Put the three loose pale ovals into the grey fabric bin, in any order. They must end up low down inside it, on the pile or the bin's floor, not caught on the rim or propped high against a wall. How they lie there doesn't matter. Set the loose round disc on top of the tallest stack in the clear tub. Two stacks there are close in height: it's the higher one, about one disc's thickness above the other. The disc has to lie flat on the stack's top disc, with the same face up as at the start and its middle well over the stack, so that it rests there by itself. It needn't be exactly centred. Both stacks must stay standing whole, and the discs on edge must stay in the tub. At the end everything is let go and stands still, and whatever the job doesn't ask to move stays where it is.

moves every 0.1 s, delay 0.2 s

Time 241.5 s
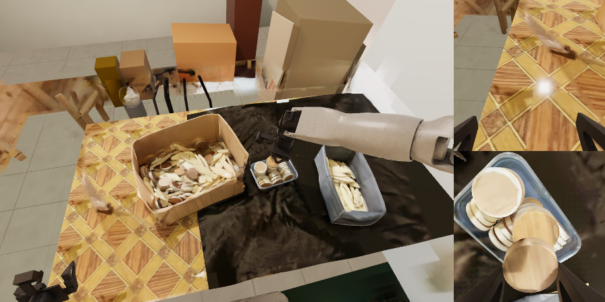C555 R557691373499600502534498594045e627588304 L374696275475547585596501527089e454640148 E489555

R499503502
R501504497
R500502498
hold
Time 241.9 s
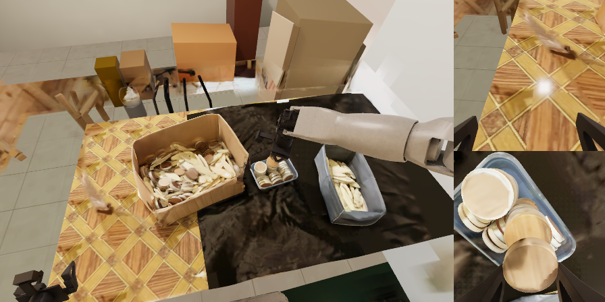C555 R557692375500600502534498594045e625590304 L374696275475547585596501527089e454640148 E489555

hold
R498501499499500500490
R496503498
R496503499
R496504498
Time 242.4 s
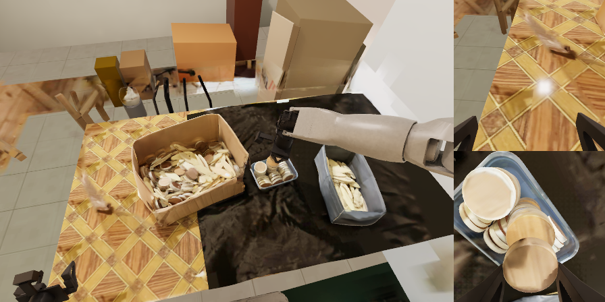C555 R556692375500600502534498594045e625590304 L374696275475547585596501527089e454640148 E489555

R496505498e496509497
R497503498e497509496
R497506495
R498508496498500500490
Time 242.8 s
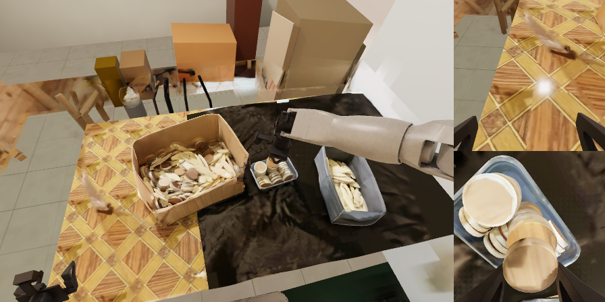C555 R555693375500600502533498594045e623592304 L374696275475547585596501527089e454640148 E489555

R498505498
R498503500
R499505500
R499505499
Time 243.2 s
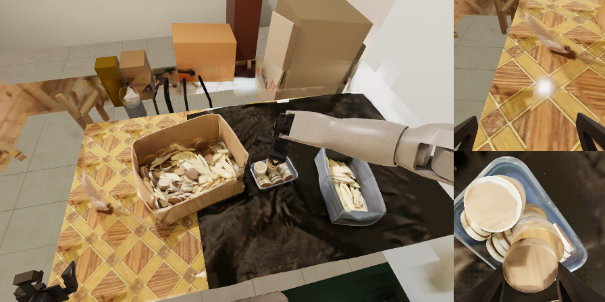C555 R554696374500600500534500594045e622594303 L374696275475547585596501527089e454640148 E489555

R500504499
R499503500
R500503500e498506497
R500503500e498507496
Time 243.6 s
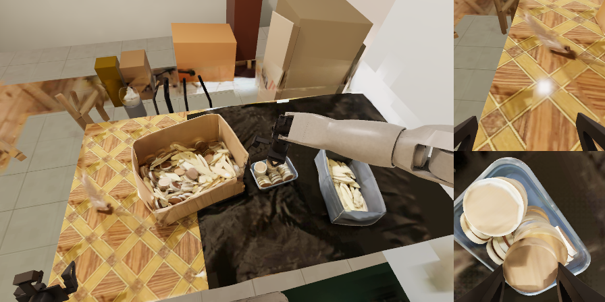C555 R554697373500600500534500594045e622595303 L374696275475547585596501527089e454640148 E489555

R500505497
R500505498
R500504499
R500500500
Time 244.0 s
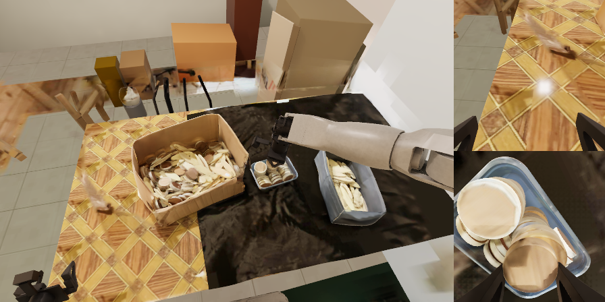C555 R554699374500600500534500594045e621597302 L374696275475547585596501527089e454640148 E489555

R500500500
hold
hold
R500500500500500500522
R500500500500500500522
